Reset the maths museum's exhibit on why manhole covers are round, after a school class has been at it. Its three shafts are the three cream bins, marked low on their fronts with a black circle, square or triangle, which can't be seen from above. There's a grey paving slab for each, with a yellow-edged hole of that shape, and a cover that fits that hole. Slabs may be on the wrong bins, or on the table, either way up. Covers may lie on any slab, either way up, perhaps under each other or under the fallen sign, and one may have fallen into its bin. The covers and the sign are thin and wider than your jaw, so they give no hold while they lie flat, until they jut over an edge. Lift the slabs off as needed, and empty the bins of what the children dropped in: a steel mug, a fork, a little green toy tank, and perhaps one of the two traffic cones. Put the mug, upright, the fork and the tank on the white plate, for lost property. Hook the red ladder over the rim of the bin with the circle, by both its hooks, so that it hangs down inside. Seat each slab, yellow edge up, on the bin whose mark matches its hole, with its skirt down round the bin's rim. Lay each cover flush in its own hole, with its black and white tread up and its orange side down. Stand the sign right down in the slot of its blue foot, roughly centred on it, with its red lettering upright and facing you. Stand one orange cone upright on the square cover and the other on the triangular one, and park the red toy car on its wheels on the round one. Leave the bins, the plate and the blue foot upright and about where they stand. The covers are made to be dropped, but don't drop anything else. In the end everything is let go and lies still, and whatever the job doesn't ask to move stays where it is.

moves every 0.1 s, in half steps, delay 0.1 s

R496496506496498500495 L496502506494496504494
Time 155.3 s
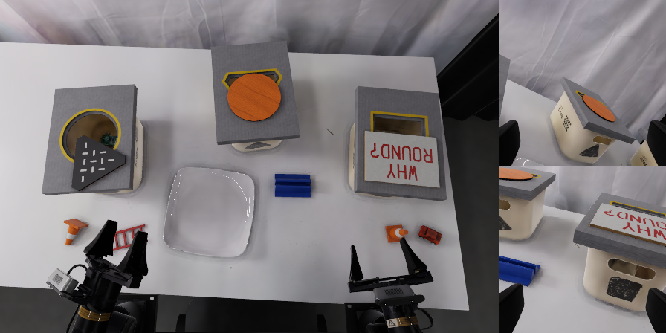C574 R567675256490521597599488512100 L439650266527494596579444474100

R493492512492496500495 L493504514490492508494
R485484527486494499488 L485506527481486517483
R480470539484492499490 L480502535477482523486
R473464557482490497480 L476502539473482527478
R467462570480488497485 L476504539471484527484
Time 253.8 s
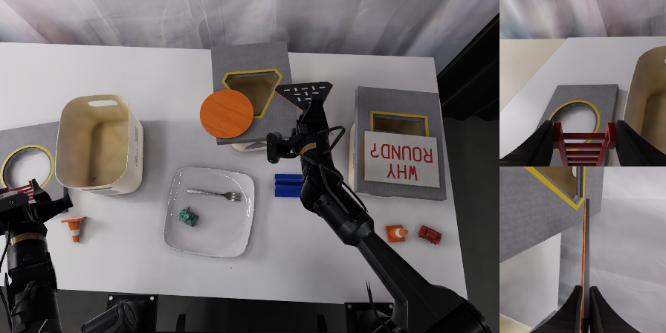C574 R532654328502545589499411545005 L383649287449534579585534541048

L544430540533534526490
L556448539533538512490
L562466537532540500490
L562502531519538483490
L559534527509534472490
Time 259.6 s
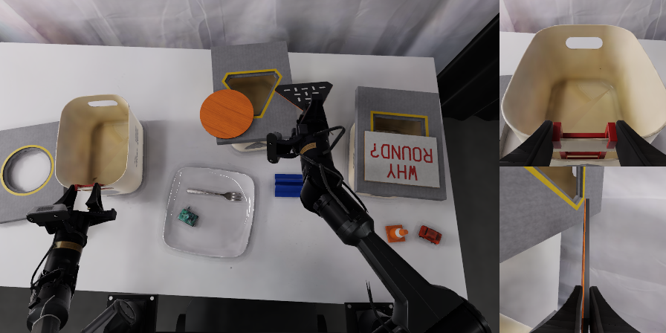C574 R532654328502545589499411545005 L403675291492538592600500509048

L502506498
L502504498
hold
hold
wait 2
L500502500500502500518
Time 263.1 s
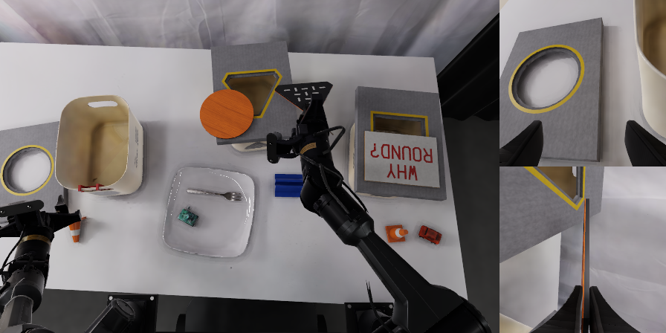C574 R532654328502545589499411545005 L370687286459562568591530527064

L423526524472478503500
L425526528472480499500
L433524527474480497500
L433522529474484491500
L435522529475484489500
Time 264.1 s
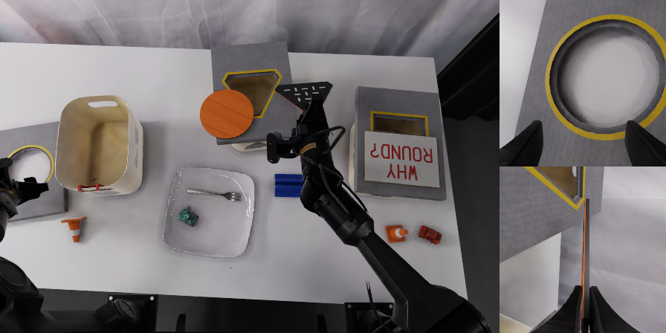C574 R532654328502545589499411545005 L342696298456581538589533532064

L442516535493506470500
L443516533498512468500
L449514530501514470500
L459510528507514472500
L469506526507514476500
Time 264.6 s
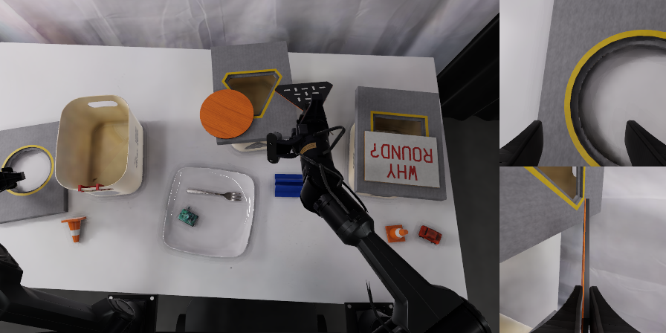C574 R532654328502545589499411545005 L329701305473589538595517527064

L477502521509514480500
L483500517507512484500
L489498515507510486500
L497494512506506490500
L498494510506506492500
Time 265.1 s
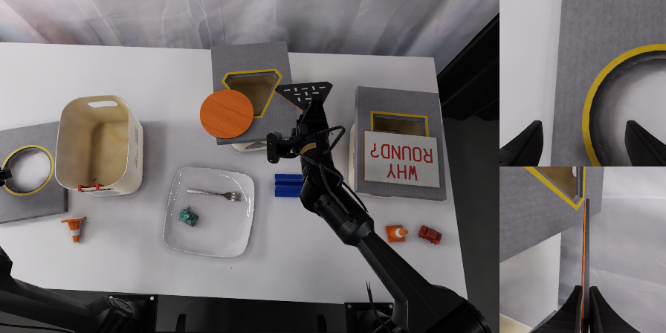C574 R532654328502545589499411545005 L323703307484589543597507522064

L499492512506508492500
L495492512508508490500
L494494510508508490500
L496494510508506492500
L502492508506506494500
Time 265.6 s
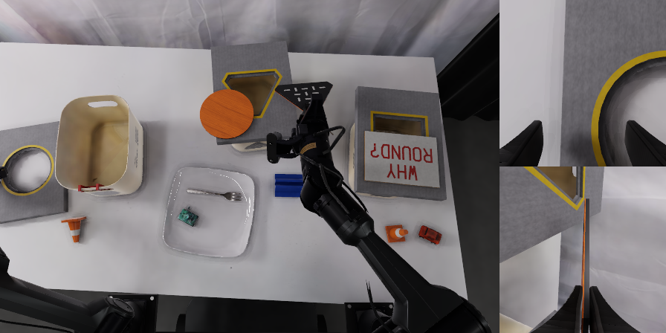C574 R532654328502545589499411545005 L320704309489588547598502518064

L506490508504504494500
L508488506
L510486506
L510488506
L508488504
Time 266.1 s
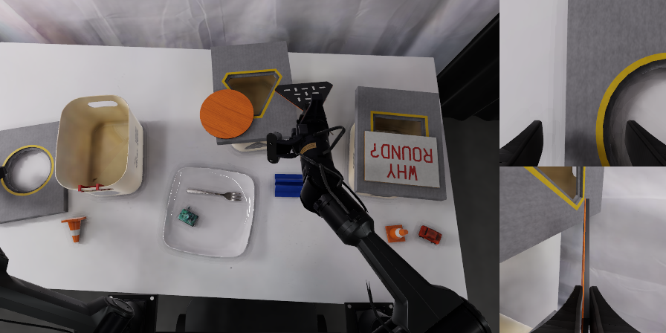C574 R532654328502545589499411545005 L320704309491588547598501518064

L506488504
L504490504
L502494502
L500494502
L500496500
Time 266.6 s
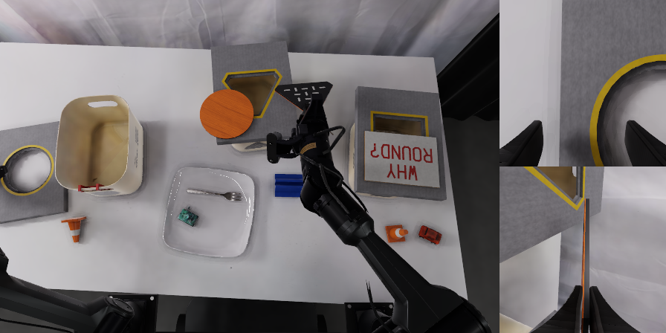C574 R532654328502545589499411545005 L321703310492587548599499517064

L500496500
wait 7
L500518498
L498534498500498500500
L500536496
L496540496
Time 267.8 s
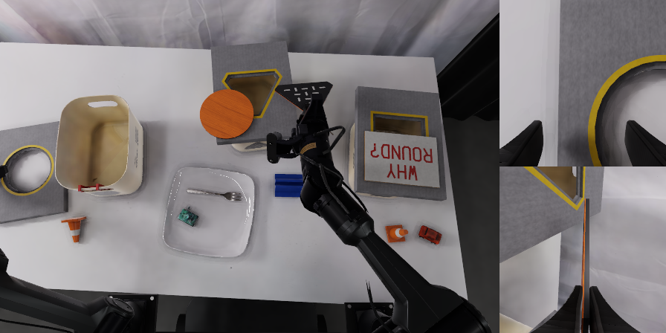C574 R532654328502545589499411545005 L321704310492587549599499517064

L496542498
L496544498
L498538496
L498536496
L498534498
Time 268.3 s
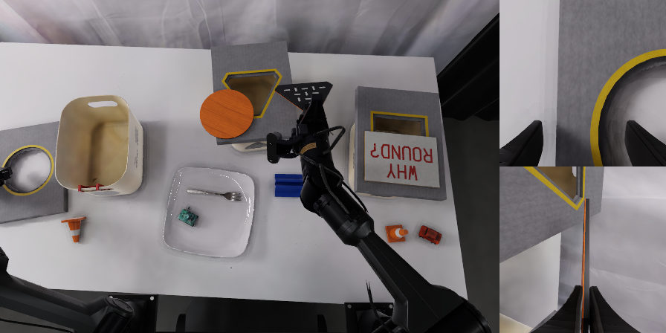C574 R532654328502545589499411545005 L321708310492587549599500517064

L498536498
L498538496
L500536496
L500530496
L498524498
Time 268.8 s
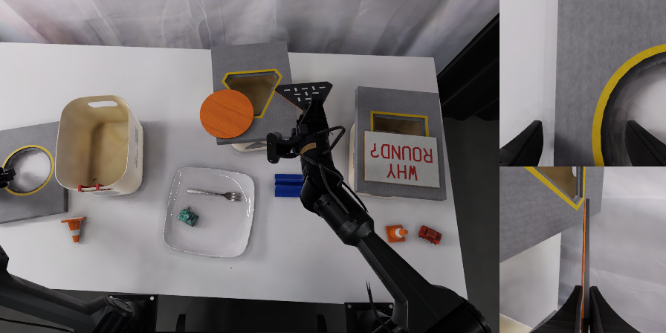C574 R532654328502545589499411545005 L321711310492587549599500517064

L498522498
L498520498
L498516498
L500510498
L500504500
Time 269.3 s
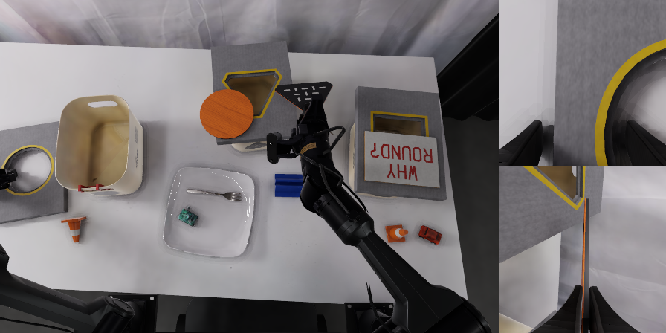C574 R532654328502545589499411545005 L321713309492587548598499518064

hold
hold
hold
L502500500500500500460
L502500500500500500460
L502500500500500500460
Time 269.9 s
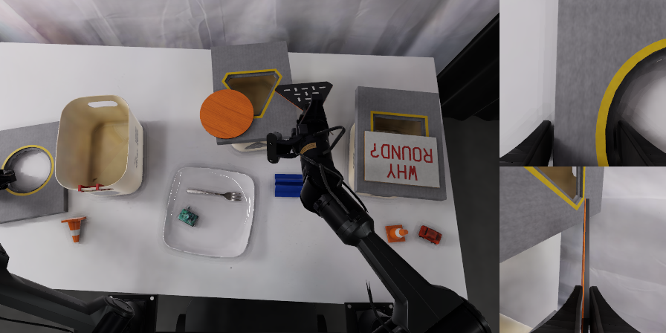C574 R532654328502545589499411545005 L320713309492587548598500518042

L502500500498500500460
L502502500498500500460
L502502498500500500460
L500500498
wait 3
L502482498
L502464498
L504442498
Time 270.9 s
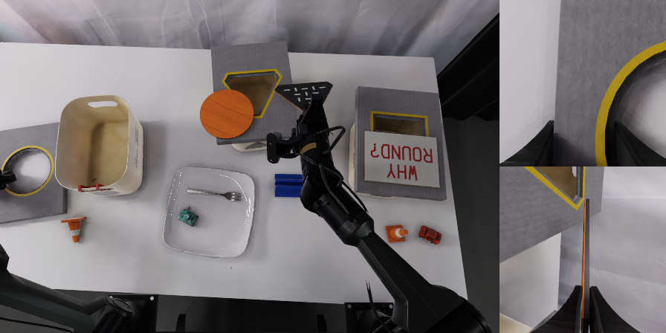C574 R532654328502545589499411545005 L321713309491587548598500518041

L504420500502500498490
L510386500508496492490
L514360497513492487490
L528342495515488483490
L540338496517486481490
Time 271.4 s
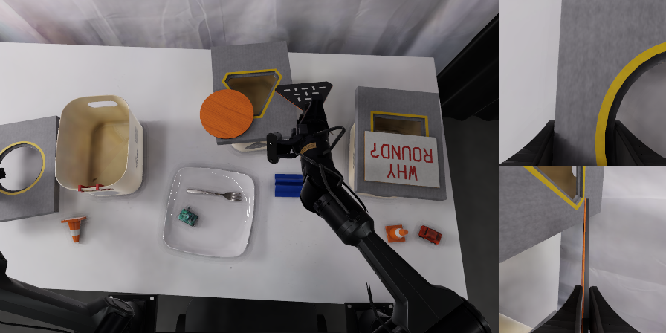C574 R532654328502545589499411545005 L324697307496587549598493520041

L566354509513490485490
L587374520510494492490
L593408526504500496490
L598436531500504500490
L592452530498506502490
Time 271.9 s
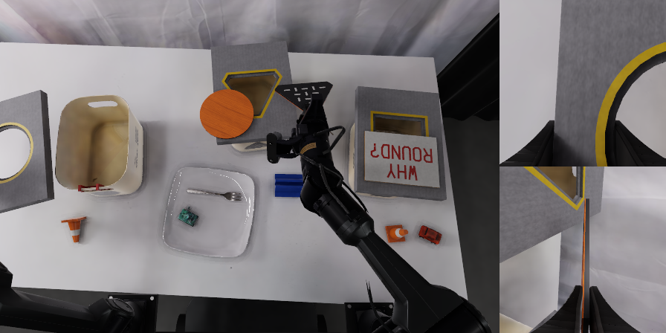C574 R532654328502545589499411545005 L339676310500585552596486523041

L563464519
L557464519500504506490
L563464523500504510490
L571464525498506510490
L557466523500506510490
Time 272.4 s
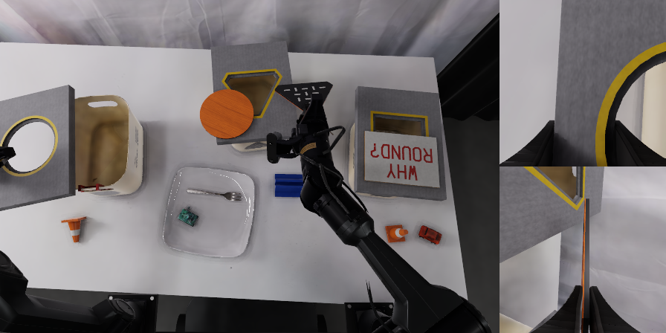C574 R532654328502545589499411545005 L354673313501588548598489519041

L559468523502506510490
L563470523502504510490
L573470525503504512490
L557472523504504508490
L553476521506504508490
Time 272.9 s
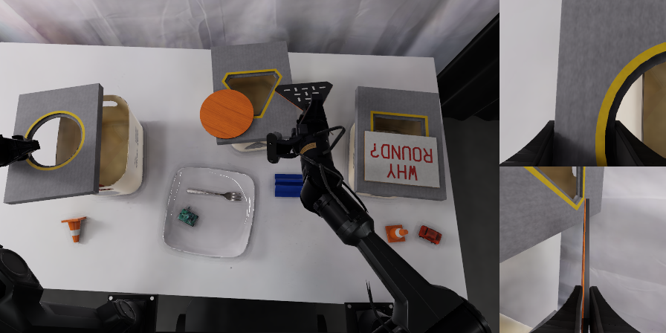C574 R532654328502545589499411545005 L369672317500589546599494512041

L549480520506504508490
L547482518506504510490
L545482520506504510490
L535480518506502508490
L521486515506500506490
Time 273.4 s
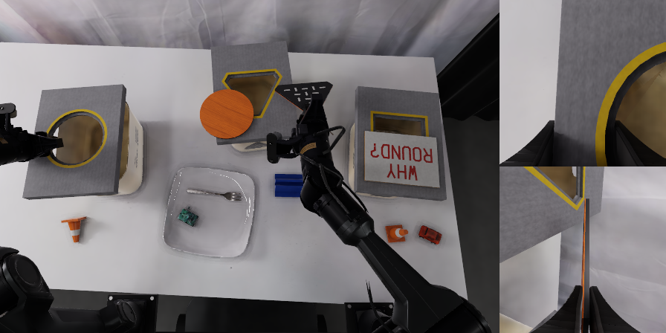C574 R532654328502545589499411545005 L378672319499589546600497508041

L511492514506500506490
L507494512506500504490
L504494510506500504490
L504494510508500504490
L505496512508500504490
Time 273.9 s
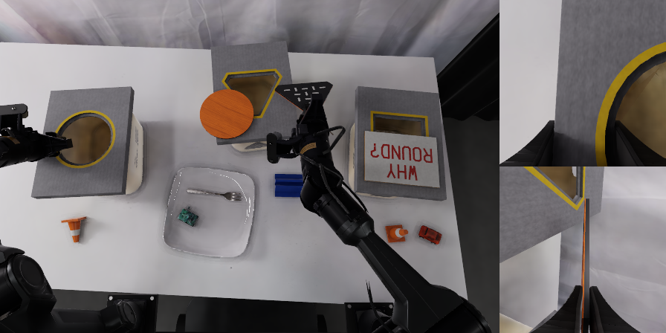C574 R532654328502545589499411545005 L380675319498589545600498508041

L505492514508500504490
L505486512508500504490
L504484510
L502484508
L504484508
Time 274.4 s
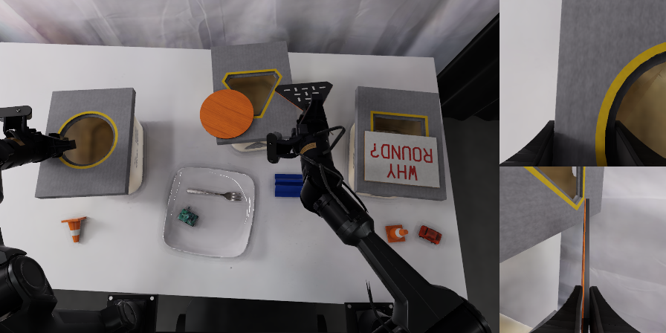C574 R532654328502545589499411545005 L381676320496588547600500508041

L502484508
L502484508
L500486506
L498488506
L498490506
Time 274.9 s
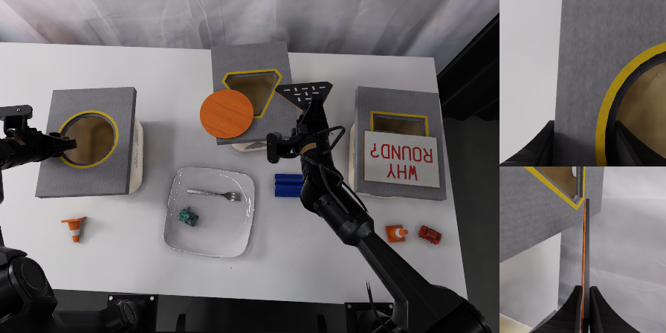C574 R532654328502545589499411545005 L381675320497588548600500507041

L498494504
L498494504
L498494504
L498496502
hold
hold
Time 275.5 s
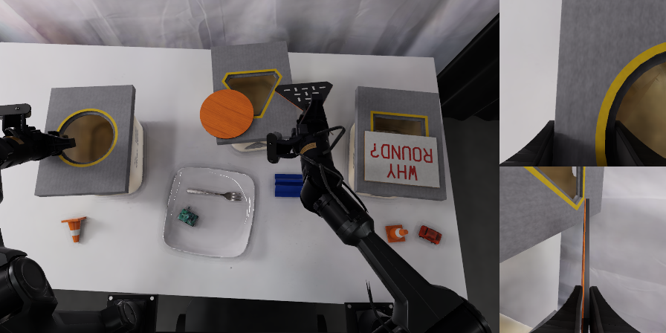C574 R532654328502545589499411545005 L381675321496587548600500507041

hold
L500504502500496498490
L498508502502492498490
L500516502502494498490
L500522500
L502528496
L504530494
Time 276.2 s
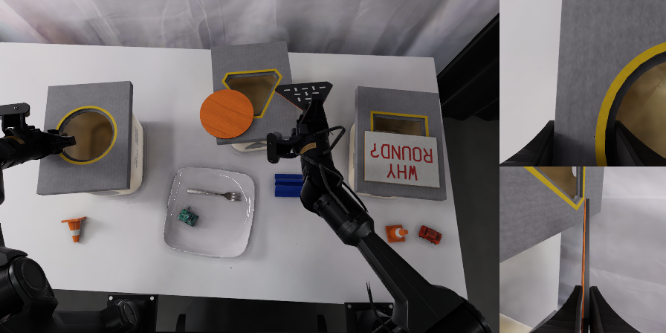C574 R532654328502545589499411545005 L380675322495586551599500511041

L504534494
L504536494
L504532494494500498490
L504528494494500496490
L504526494494500496490
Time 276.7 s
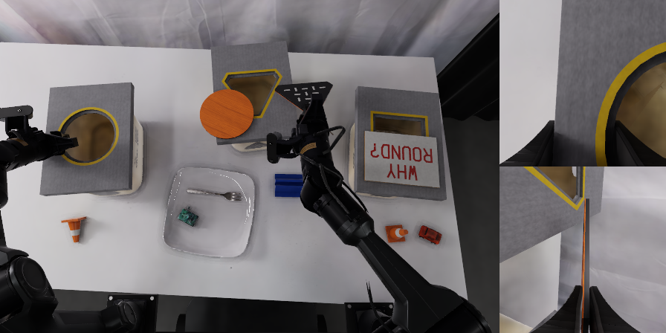C574 R532654328502545589499411545005 L381677322494586551599500511041

L502524492494500496490
L502524492494500496490
L502524492494500496490
L502520494
L502514494
L500506496
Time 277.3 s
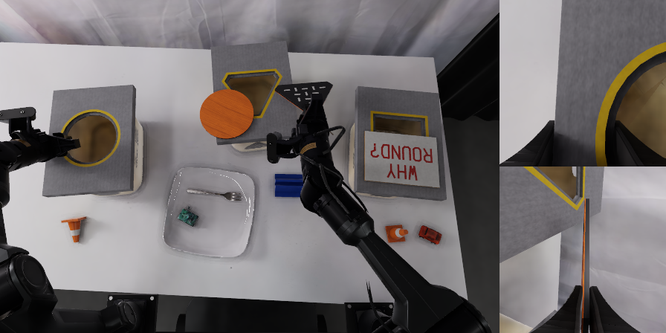C574 R532654328502545589499411545005 L381679322495587550599499511041

L500504496
L502506498
L502506498
L502504498
L502504498
L502504498
L502504498
L500504498
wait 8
L502502498500500500520
L502502498500500500520
L502502498500500500517
L498492504
L496486506
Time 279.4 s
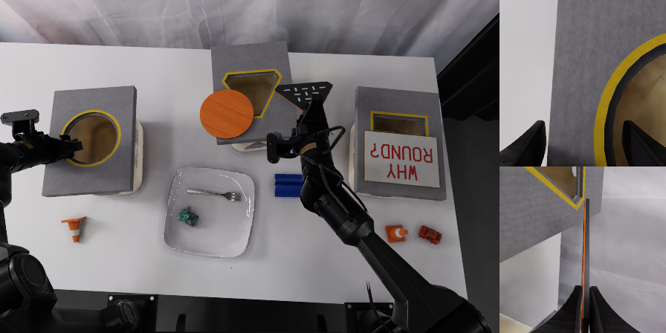C574 R532654328502545589499411545005 L382681321497588548599498511059

L496486506
L496488504
L496488504
L496488504
L496490504
L496490504
L498492504
L498494502
L498496502
hold
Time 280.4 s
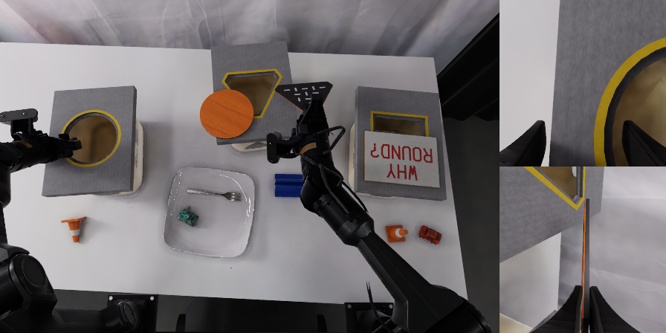C574 R532654328502545589499411545005 L381680321496587549599499511059

hold
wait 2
L500476500
L500450498
L506432496498500502500
L510430494498502502500
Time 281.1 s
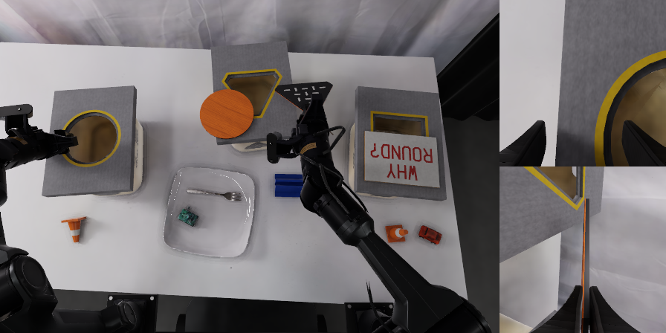C574 R532654328502545589499411545005 L381673322495586551599500510059

L528440495501510512495
L548452500503516522495
L564468505507524530493
L568484509510526536495
L566498509512528537494
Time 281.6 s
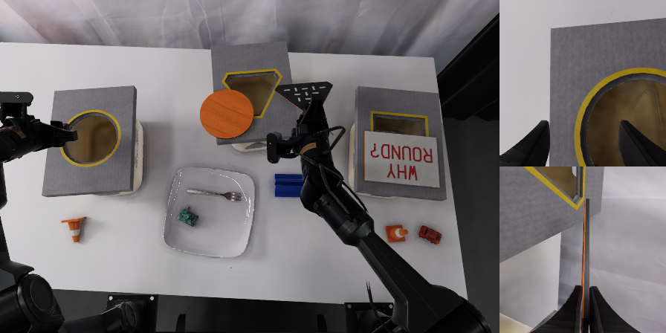C574 R532654328502545589499411545005 L389661324488581557599515500051

L565504509514528537500
L563506509516530537495
L563506509516530535500
L563508509516532535495
L562508507516532535500
